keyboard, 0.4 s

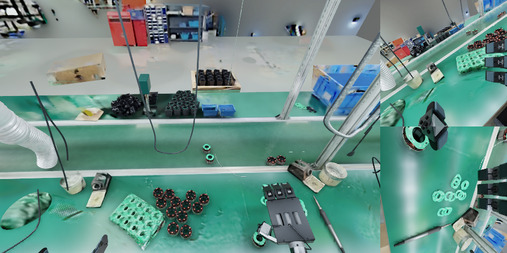R 303 713 293, 24 96 12, -60 24 -76, 97, tips -113 -48 141, -146 -156 135, -122 -179 135, -95 -196 128. L -408 675 176, -30 35 89, 95 3 31, 114, tips -111 41 144, -161 174 130, -136 197 130, -109 215 122. Base. Camera 816, 0 66 75, 100 0 0

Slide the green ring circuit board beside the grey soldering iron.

R> d122 f16 w74 i7 e39 j5 x1
